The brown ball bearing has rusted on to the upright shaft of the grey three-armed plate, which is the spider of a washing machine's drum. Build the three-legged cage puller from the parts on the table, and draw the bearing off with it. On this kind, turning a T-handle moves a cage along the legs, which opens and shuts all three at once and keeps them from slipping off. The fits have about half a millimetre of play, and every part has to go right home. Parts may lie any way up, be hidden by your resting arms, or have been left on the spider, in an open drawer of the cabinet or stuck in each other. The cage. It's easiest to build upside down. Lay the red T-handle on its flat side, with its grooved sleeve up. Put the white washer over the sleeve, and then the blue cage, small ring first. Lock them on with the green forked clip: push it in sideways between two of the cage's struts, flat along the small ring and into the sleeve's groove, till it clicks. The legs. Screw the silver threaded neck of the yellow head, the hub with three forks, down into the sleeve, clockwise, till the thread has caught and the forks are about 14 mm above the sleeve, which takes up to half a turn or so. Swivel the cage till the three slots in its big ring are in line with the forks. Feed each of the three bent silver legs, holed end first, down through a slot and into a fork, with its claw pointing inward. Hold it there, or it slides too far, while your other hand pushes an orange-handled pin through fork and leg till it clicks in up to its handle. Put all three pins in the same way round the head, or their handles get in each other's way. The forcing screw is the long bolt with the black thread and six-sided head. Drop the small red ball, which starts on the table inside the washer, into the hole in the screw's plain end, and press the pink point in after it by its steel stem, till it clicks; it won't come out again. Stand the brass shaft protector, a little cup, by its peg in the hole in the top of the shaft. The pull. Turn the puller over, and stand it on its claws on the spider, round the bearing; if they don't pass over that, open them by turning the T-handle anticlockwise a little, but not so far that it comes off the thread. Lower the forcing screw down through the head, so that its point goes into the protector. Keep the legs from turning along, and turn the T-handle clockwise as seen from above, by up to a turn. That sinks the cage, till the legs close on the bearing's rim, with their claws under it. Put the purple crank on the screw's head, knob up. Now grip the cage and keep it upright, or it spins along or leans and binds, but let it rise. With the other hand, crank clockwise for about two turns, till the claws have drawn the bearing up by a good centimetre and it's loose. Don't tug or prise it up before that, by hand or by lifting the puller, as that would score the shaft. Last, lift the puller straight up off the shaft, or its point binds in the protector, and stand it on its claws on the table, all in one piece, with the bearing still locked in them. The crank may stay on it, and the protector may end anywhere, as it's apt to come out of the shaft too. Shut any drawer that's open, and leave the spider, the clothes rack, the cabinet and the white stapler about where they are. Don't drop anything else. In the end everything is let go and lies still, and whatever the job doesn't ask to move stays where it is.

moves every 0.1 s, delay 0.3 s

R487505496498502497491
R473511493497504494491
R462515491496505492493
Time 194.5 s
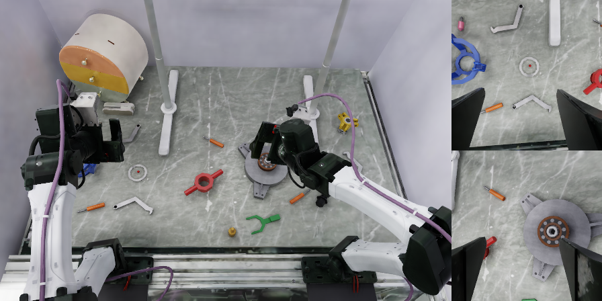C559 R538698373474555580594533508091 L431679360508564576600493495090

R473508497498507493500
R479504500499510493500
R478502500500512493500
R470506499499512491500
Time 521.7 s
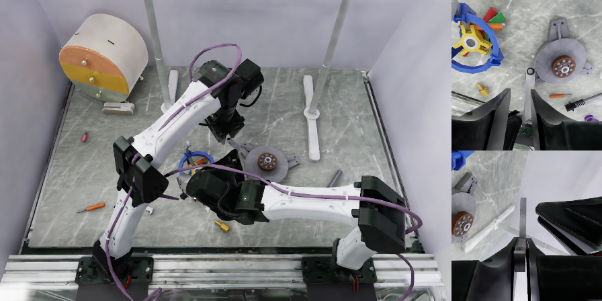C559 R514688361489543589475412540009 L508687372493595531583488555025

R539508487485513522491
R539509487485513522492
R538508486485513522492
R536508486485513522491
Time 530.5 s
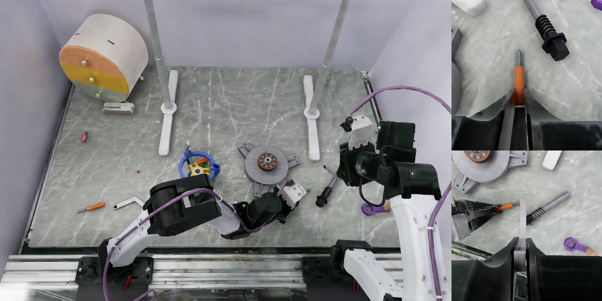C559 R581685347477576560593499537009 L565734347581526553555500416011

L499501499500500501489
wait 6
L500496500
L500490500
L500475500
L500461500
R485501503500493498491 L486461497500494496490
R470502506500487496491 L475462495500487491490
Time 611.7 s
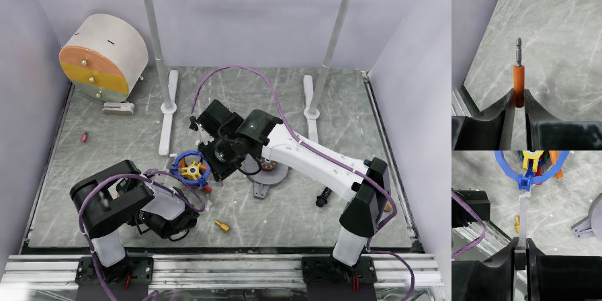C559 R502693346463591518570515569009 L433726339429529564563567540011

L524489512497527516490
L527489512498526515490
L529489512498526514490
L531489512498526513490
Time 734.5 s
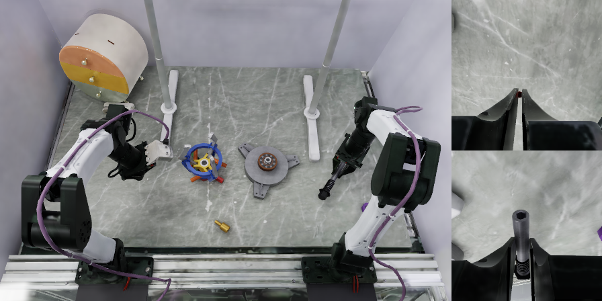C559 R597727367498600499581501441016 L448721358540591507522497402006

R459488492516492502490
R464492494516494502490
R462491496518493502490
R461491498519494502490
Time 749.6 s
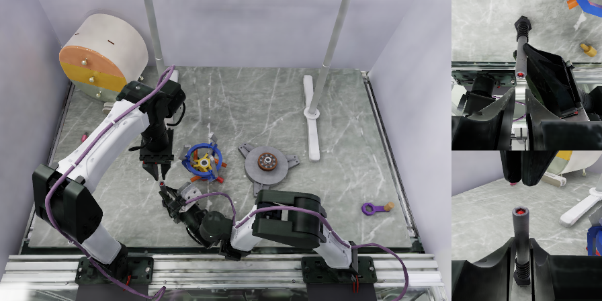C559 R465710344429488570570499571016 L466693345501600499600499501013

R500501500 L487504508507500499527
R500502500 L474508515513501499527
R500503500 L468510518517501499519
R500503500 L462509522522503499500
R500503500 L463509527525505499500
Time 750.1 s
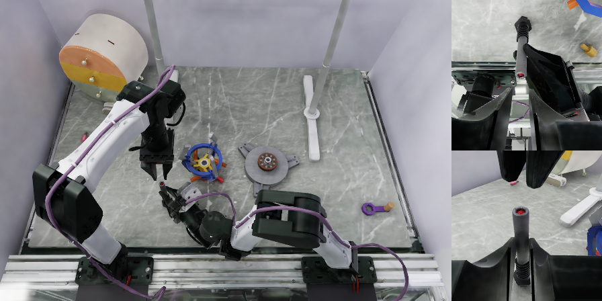C559 R465710344429488570570499571016 L465693346501600500600499502030

R500503500 L466510528524506499500
R500503500 L465512531524506500500
R500503500 L465512533525506500500
R500503500 L467511532525506500500
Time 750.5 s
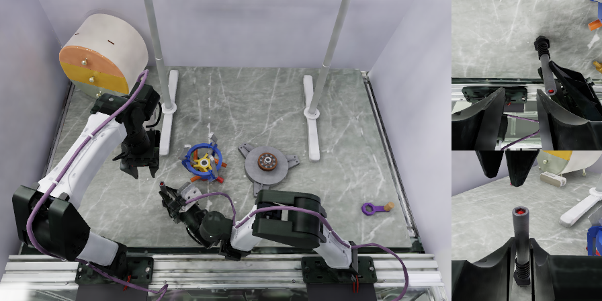C559 R465710344429488570570499571016 L454697349502599515600497503040

R501503500 L466510533526506500500
R501503500 L467509536527508499500
R501502500 L470509535526508499500
R501502500 L469510536527508499500
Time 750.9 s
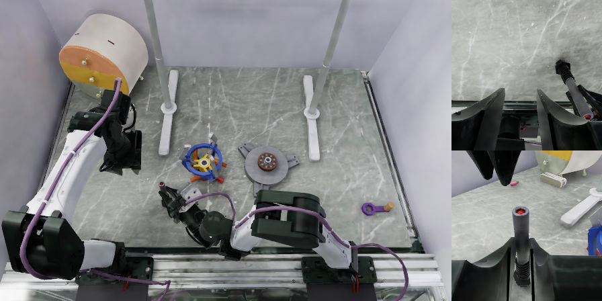C559 R465710344430487570570500571016 L440702355501594533600498502040

R501502500 L470509538528509500500
R501503500 L471507537529509500500
R501502500 L469506539530509500500
R501502500 L469506540531509501500
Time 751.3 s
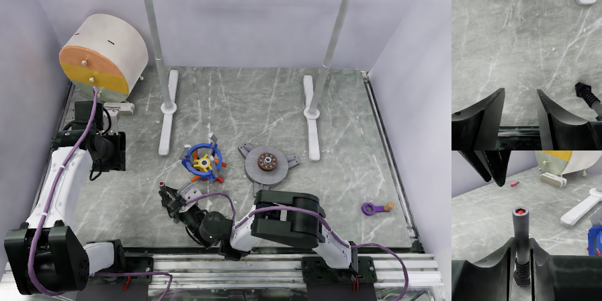C559 R465710344430487570570500571016 L430707359503589546600496502040

R501503500 L469504539531509501500
R501502500 L469505540531509502500
R501502500 L468506540530510503500
R501502500 L468507539530510503500
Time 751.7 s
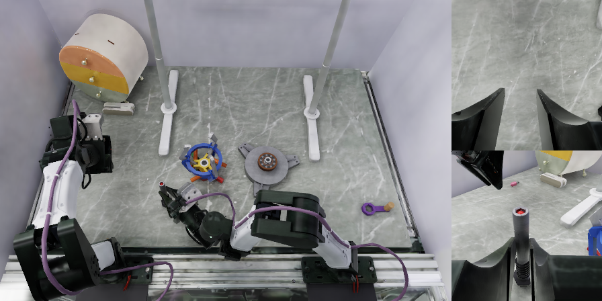C559 R465710344430487570570500571016 L419714365505579562600494500040

R501502500 L468506538530510504500
R501502500 L467504537531509504500
R501502500 L467502536532509505500
R501502500 L467500535532509506500
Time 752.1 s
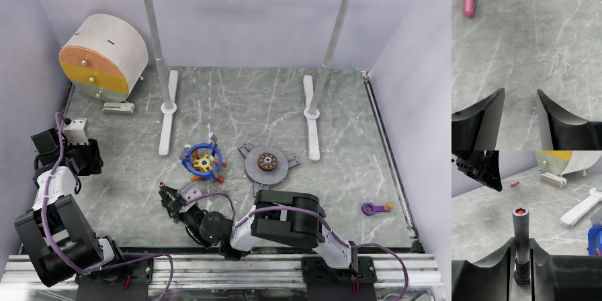C559 R465710344430487570570500571016 L408723372508565576600491498040

R501502500 L470497532531508507500
R501502500 L474492530529508508500
R501502500 L480488525526508508500
R501502500 L487483519522507507500
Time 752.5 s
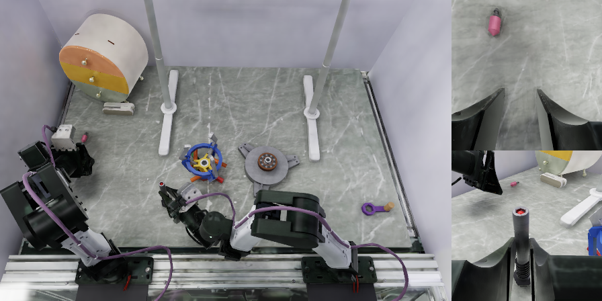C559 R465710344430487570570500571016 L398730378510551585599489495040

R501502500 L492483518517505506500
R501502500 L495485518514504505500
R501502500 L496487518512504504500
L497488518510504504500
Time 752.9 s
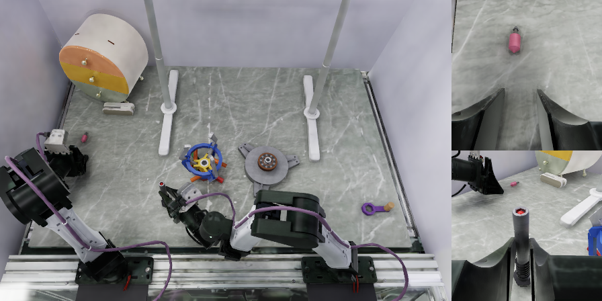C559 R465710344430487570570500571016 L392733384511537592599493491040

L498489516509503503500
L499490514508503503500
R500502500 L500492514508503503500
L502492513507503502500
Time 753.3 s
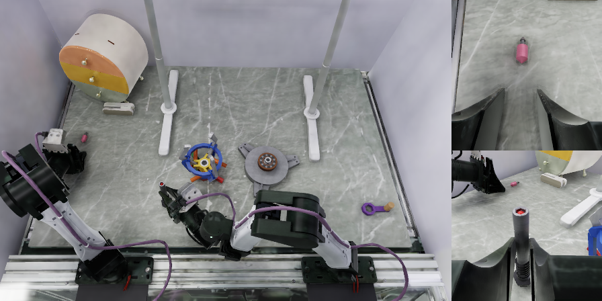C559 R465710344429487570570500571016 L389733387511532594599495490040

L503492510506503502500
L504492507505503502500
L504493505504503502500
L504493505504502502500
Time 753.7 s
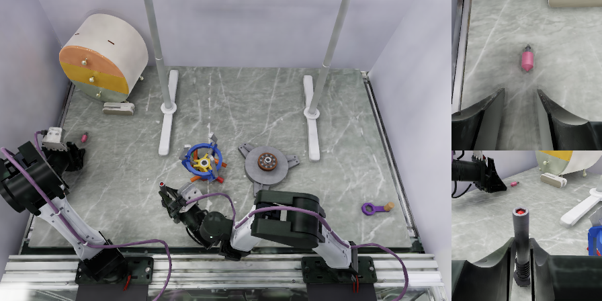C559 R465710344429487570570500571016 L388733390511529595599497489040

L504492505504502502500
L504492505504503502500
L503493504504502502500
L502494503504502501500
L502495502503501501500
L502497501
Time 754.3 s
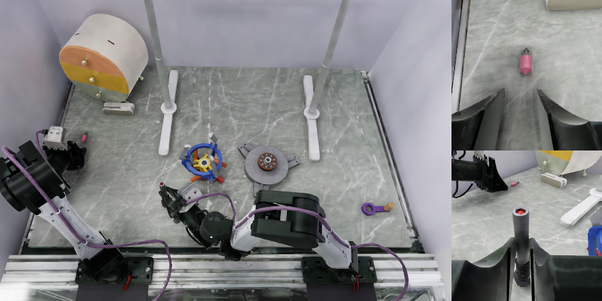C559 R465710344429487570570500571016 L389733391512528595599497488040

L502499499
L502500498
L502501498
L501502498
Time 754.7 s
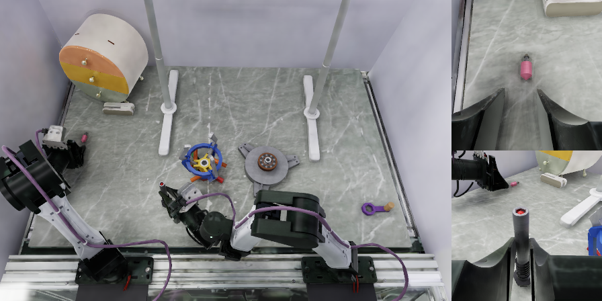C559 R465710344429487570570500571016 L389731392512525596599499487040

L501502498
L501501498
L501501498
hold
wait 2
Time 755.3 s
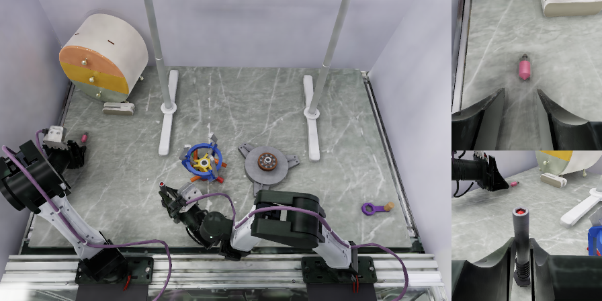C559 R465710344429487570570500571016 L389731392513525596599499487040

hold
L502500508
L504501514
L504501517
L500502519
L494503518499497501500
L492504516499496501500
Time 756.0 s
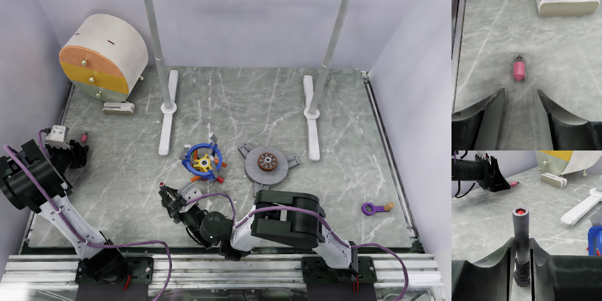C559 R465710344429487570570500571016 L392732393515525596599498485040

L492504515499496501500
L493506512499496500500
L494507512499497500500
L494506512499497500500
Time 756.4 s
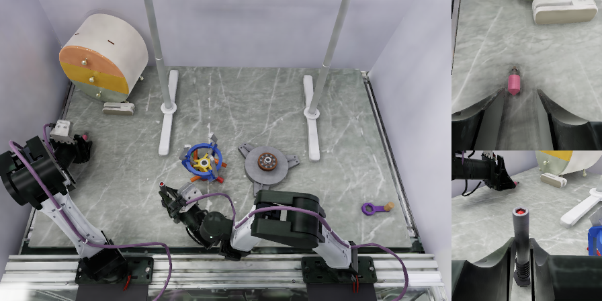C559 R465710344429487570570500571016 L393732397515525596599498485040

L493504512
L493502510
L493503507
L493503505500497501485
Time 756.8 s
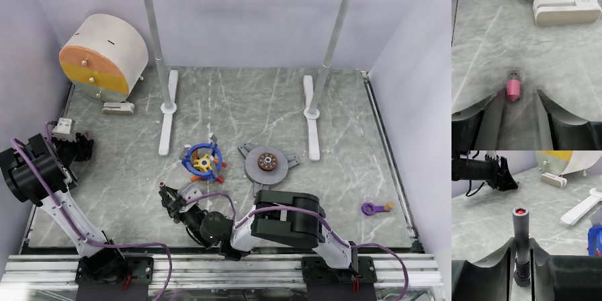C559 R465710344429487570570500571016 L393733399515526596599497486040

L493503505500498501485
L493503505500498501489
L493502505
L494501505
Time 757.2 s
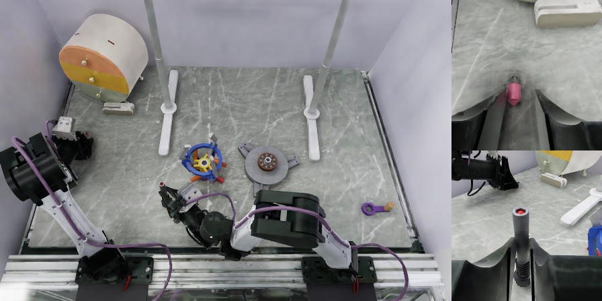C559 R465710344429487570570500571016 L393733400514526596599497486031

L496501503
L498501501
hold
L500501500500500500474
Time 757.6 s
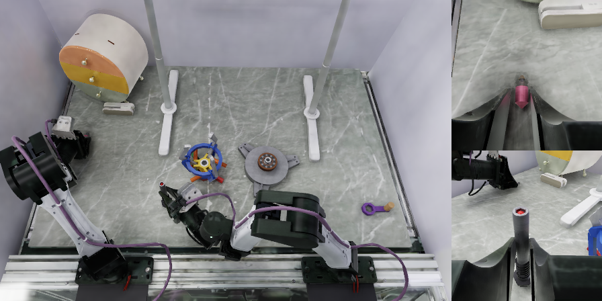C559 R465710344429487570570500571016 L392733401513526596599498487026

L500501500500500500474
L500501499500500500485
L501501499500500500485
L501501499500500500485
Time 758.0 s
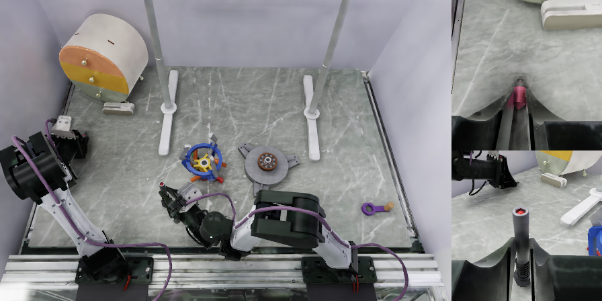C559 R465710344429487570570500571016 L391733402512526596599499488015

hold
hold
hold
hold
L500495500
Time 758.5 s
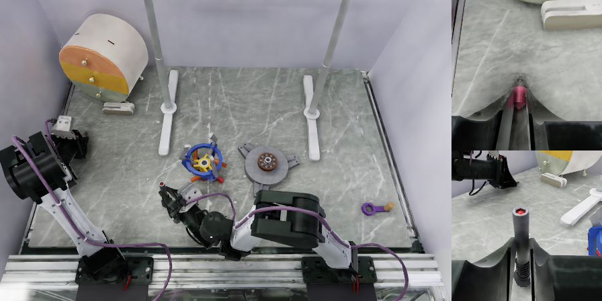C559 R465710344429487570570500571016 L391733402512525596599499488015

L500489500
L499475500
L499460500
L509454493495495496490
L518453487491491493490
L528462479486487490490
L534477471480484486490
L533490465476482483490
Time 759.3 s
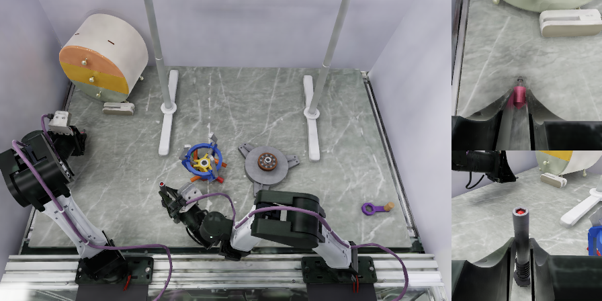C559 R465710344429487570570500571016 L392725401510527596599497490015

L531494462474481482490
L530495460474480482490
L530491461474480483490
L529485464476479484490
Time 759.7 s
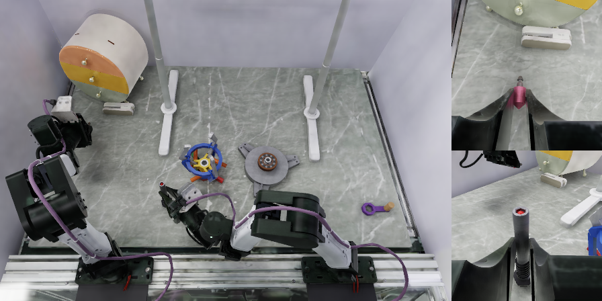C559 R465710344429487570570500571016 L403713397503538593599488502015

L528482464477479484490
L528483462477479485490
L528484460476479485490
L529485459476479485490
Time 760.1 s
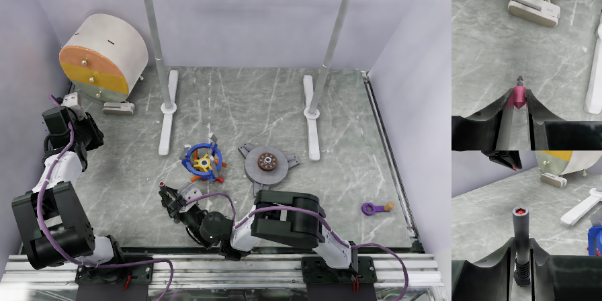C559 R465710344429487570570500571016 L413710388497557582595476521015

L530484458477479485490
L530484457477479486490
L531484456477479486490
L530483457477479486490
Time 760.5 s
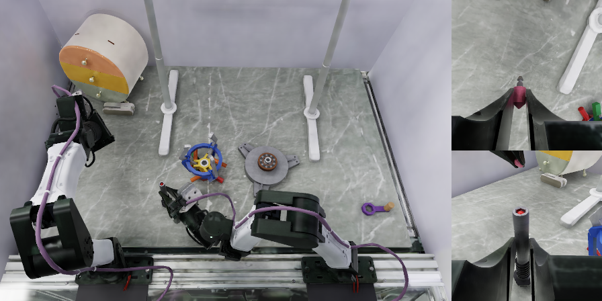C559 R465710344429487570570500571016 L424705381494574568586469540015

L530485456477479486490
L530489456475479486490
L531492456474479486490
L531492456474479487490
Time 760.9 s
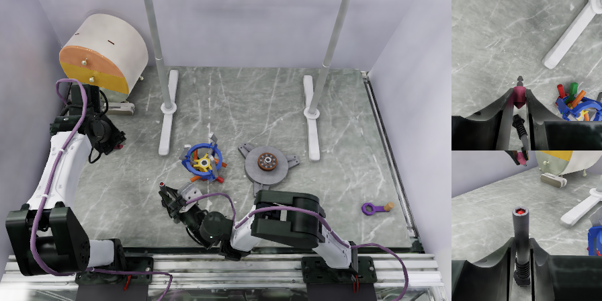C559 R465710344429487570570500571016 L434699373496585552574468559015

L532490456474479487490
L533489456475480486490
L534488456475480485490
L524491464480485489490
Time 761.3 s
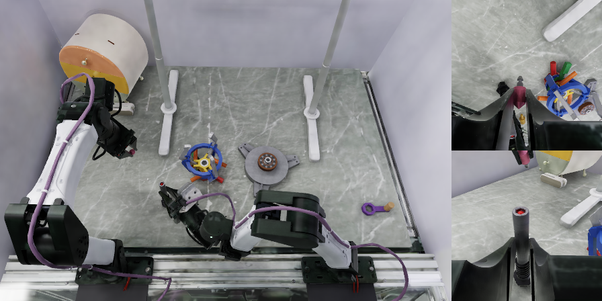C559 R465710344429487570570500571016 L444696365500594534559473576015

L522491466481486489490
L521491469482487490490
L522490469483488490490
L517491474486491493490
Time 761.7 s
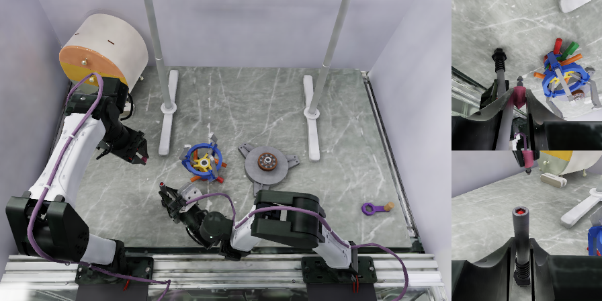C559 R465710344429487570570500571016 L454694356507598516542483589015

L514491476487492493490
L512491478488492494490
L512491479489493494490
L512491479489494495490
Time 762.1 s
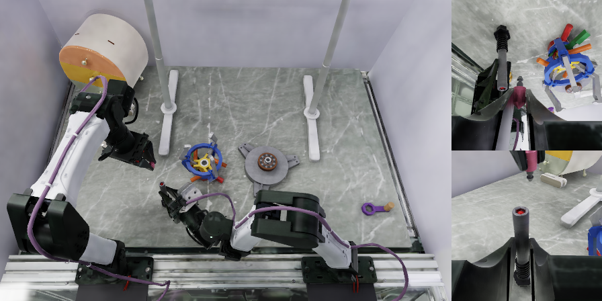C559 R465710344429487570570500571016 L459693352513599507534489593015

L510491480490495495490
L509492481490495495490
L509492481490495495490
L508492481490496496490
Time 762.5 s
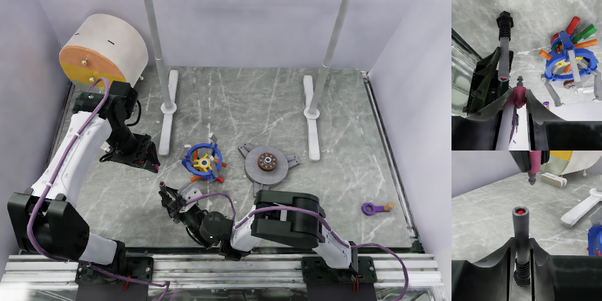C559 R465710344429487570570500571016 L462692349517599502527493596015

L506493482492497497490
L504494484493498498490
L502494486494499498490
L501494486494499498490
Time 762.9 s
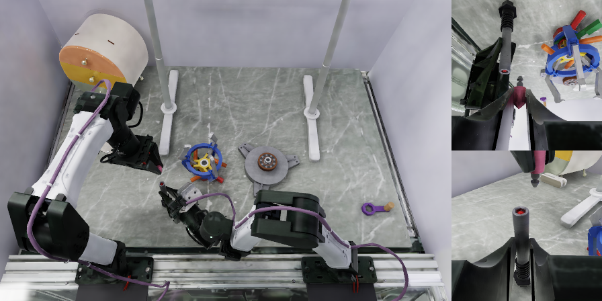C559 R465710344429487570570500571016 L464692348519598499524496597015

L501494486494500498490
L501494486494500498490
L500494488495500499490
L500496491496500499490
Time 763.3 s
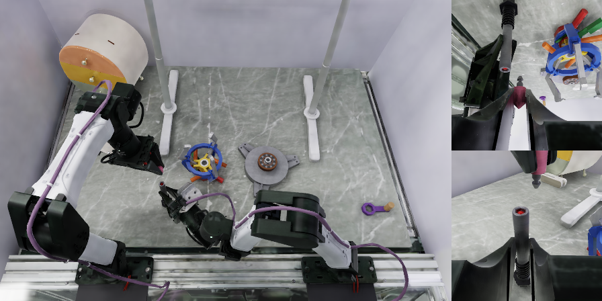C559 R465710344429487570570500571016 L465691348520598499523497597015

L499497494
L499499497
hold
hold
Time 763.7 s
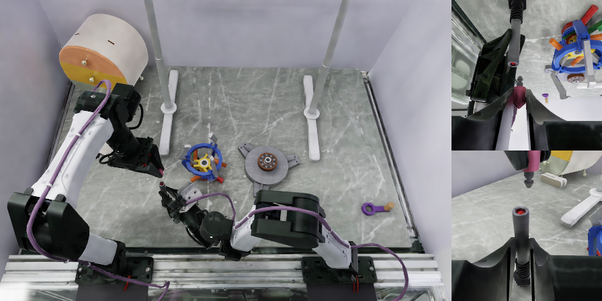C559 R465710344429487570570500571016 L465690345521598494523501597015

hold
L500503499
L501505497
L501506495
L500508494
L500510495
L500509497
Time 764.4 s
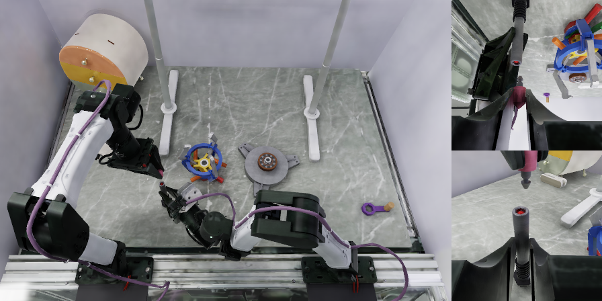C559 R465710344429487570570500571016 L465690344522597493523502597015

L501509499
L501509500
L501508500
L501506500
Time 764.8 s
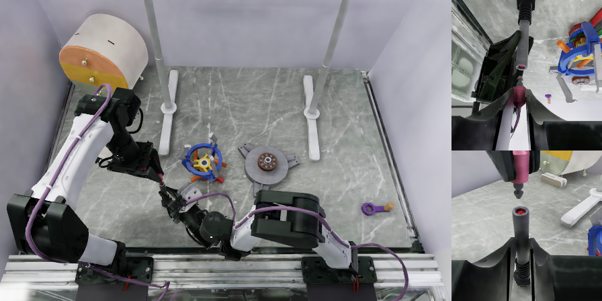C559 R465710344429487570570500571016 L465692343521597492523503597015

L501504500
L501504500
L501504500
L501504500
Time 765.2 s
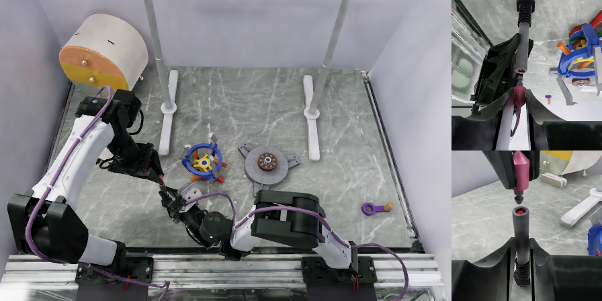C559 R465710344429487570570500571016 L465693343521597492523503597015

L501503500
hold
hold
hold
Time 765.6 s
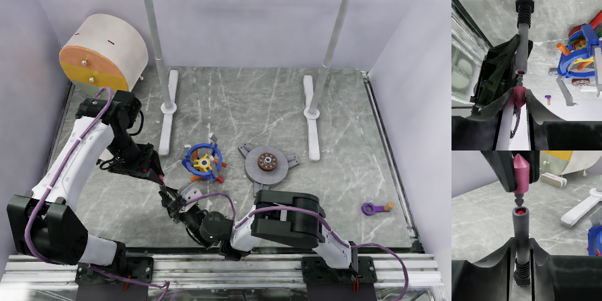C559 R465710344429487570570500571016 L465694343522597493523502597015

hold
hold
hold
L499501498
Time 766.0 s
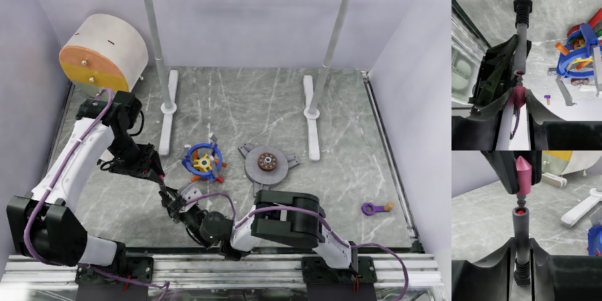C559 R465710344429487570570500571016 L465694343522597494523501597015

L499503498
L499504498
L499504500
L499504501
L499504501
L498505501
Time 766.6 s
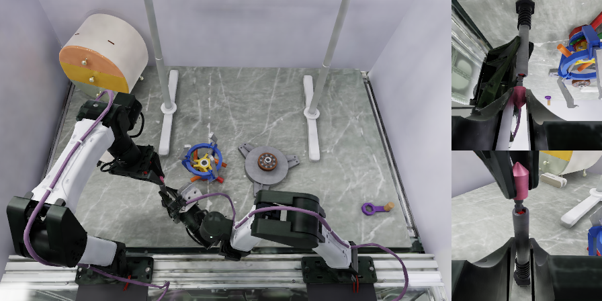C559 R465710344429487570570500571016 L465695342522597493523502597015

L498507500500500502490
L497508500
L496510500499500503490
L496509500498500503490
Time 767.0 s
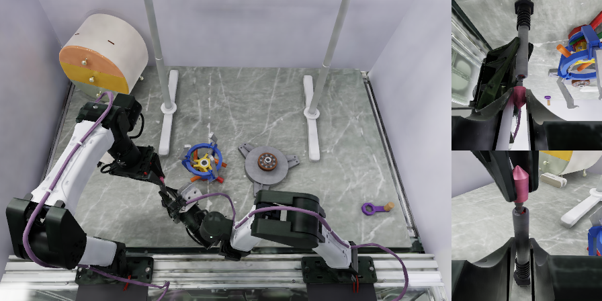C559 R465710344429487570570500571016 L465695342522597494523501597015

L496509500498500503490
L496509500497500503490
L496509500497500503490
L496509500497500503490
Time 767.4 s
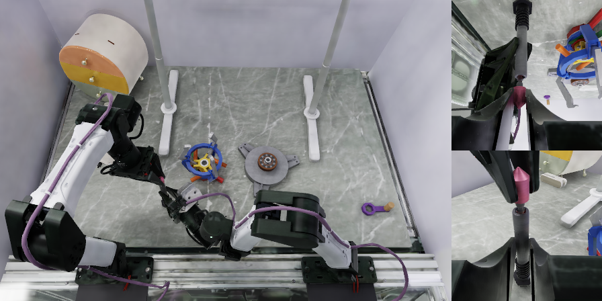C559 R465710344429487570570500571016 L465696342523597496523499597015

L496509500497500503490
L496508500497500503490
L497508499497500503490
L497507499497500502490
L497507499497500502490
L498503499
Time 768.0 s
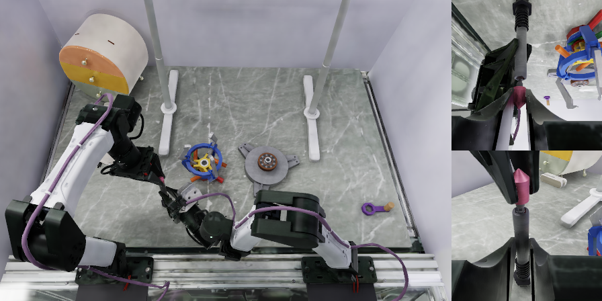C559 R465710344429487570570500571016 L465696342522597496523499597015

L498499498
L498499498
L498499499
L499501500501500500490
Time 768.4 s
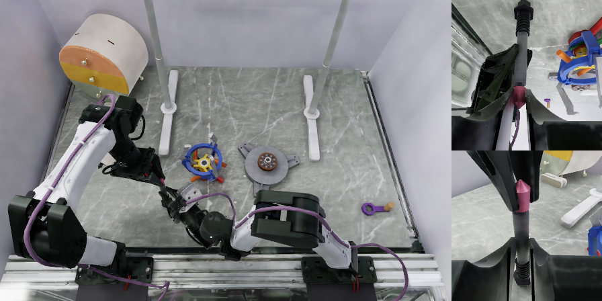C559 R465710344429487569570499571016 L465698343521598494523502597015

L501504501501500499490
L498507500500500501490
L495509498499500502490
L493510498499500504490
L491512497498500506490
L492512497498501506490
L491512497498501506490
